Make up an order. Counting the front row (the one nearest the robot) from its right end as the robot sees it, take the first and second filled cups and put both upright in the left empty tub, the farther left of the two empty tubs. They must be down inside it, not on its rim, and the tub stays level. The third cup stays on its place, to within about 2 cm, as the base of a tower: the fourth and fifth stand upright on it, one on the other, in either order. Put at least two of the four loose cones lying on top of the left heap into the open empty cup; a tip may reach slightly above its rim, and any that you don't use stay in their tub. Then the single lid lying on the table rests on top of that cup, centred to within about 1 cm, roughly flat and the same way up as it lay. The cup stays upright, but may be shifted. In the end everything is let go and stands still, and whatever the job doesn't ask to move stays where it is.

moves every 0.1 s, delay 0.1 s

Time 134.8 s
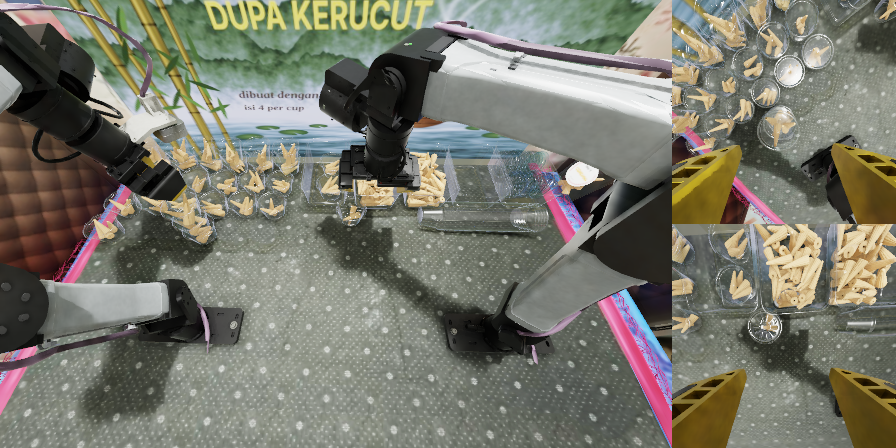C559 R520599329502597523600499496084 L420591327517597520580498439090

R501489496
R501489496
R501489496
R500489496
R500489496
R500489496
R500489496
R500489496
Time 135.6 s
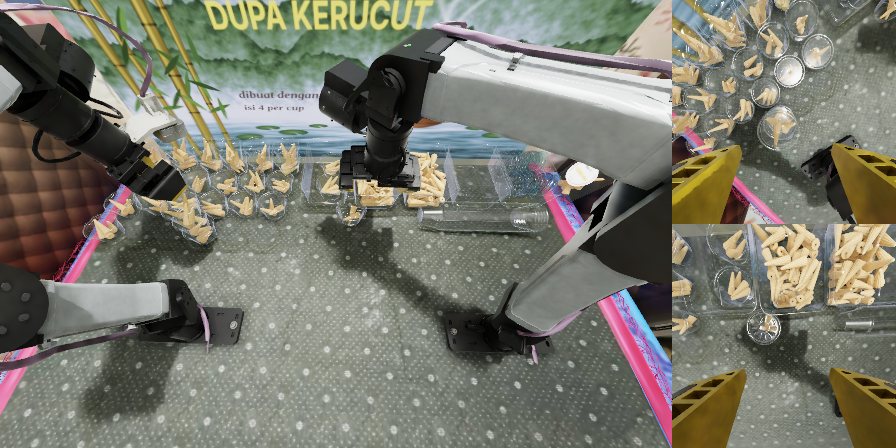C559 R520599329503597524600498495084 L420591327517597520580498439090

R500490497
R500492498
R500495500
R499497501
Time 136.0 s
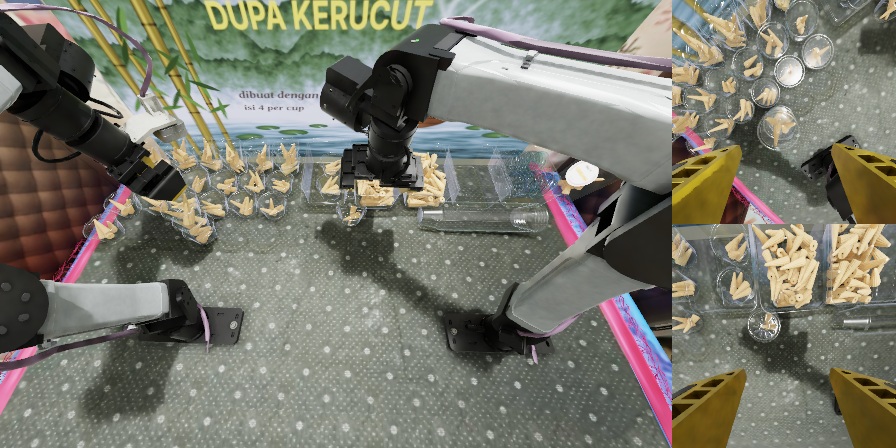C559 R521597328502597525600499495084 L420591327517597520580498439090

R499497501
R499497501
R499497501
R498497501
R498497501
R498497501
R498497501
R498497501
R498497501
R499498501
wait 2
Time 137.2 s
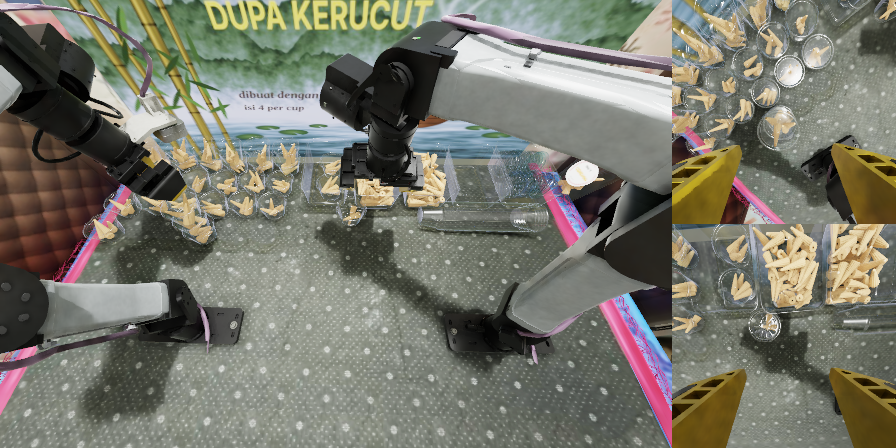C559 R520596328502597525600500495084 L420591327517597520580498439090

hold
hold
hold
hold
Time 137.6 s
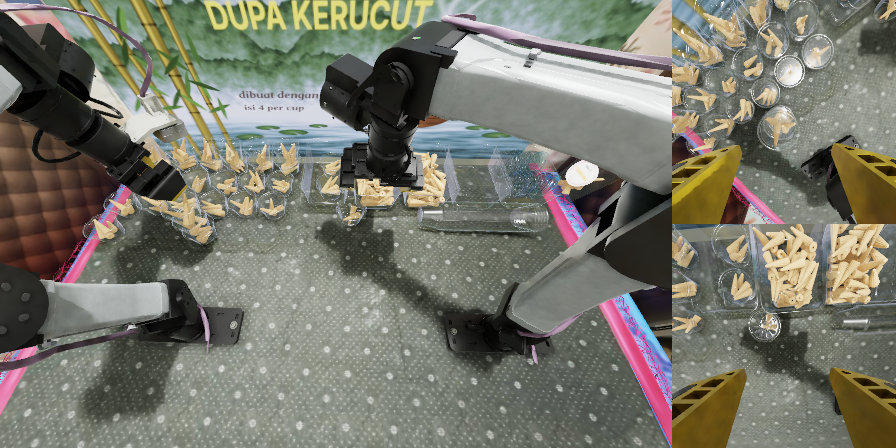C559 R520596328502597525600500495084 L420591327517597520580498439090

hold
hold
hold
hold
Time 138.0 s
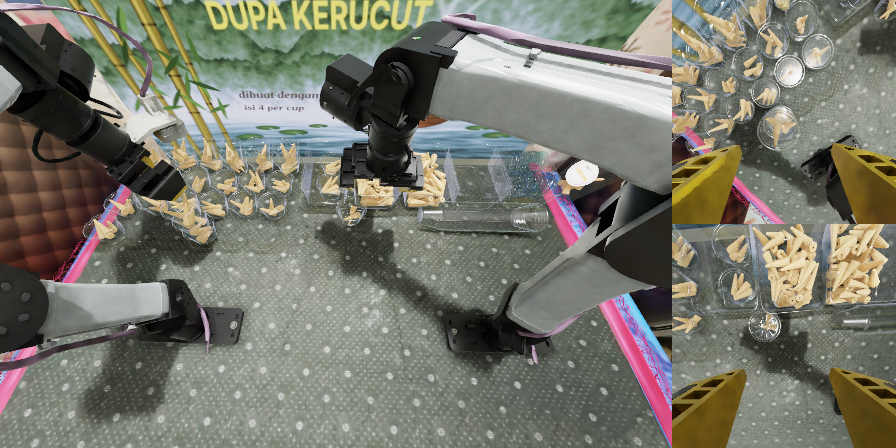C559 R520596328502597525600500495084 L420591327517597520580498439090

hold
hold
hold
hold
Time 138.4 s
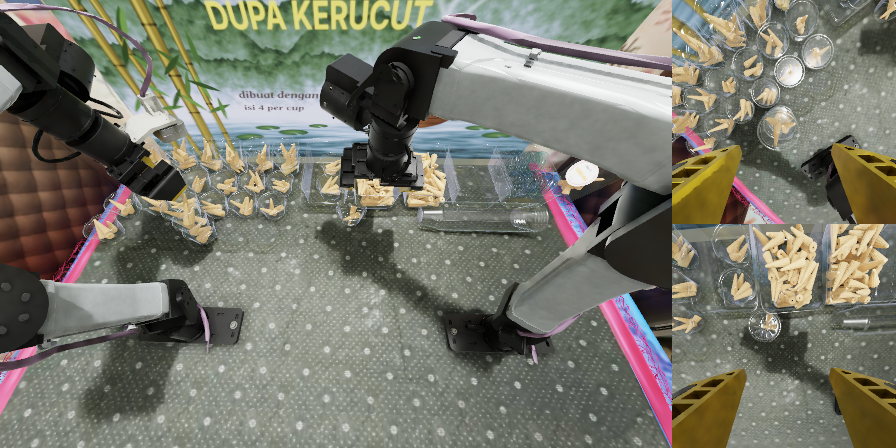C559 R520596328502597525600500495084 L420591327517597520580498439090

done
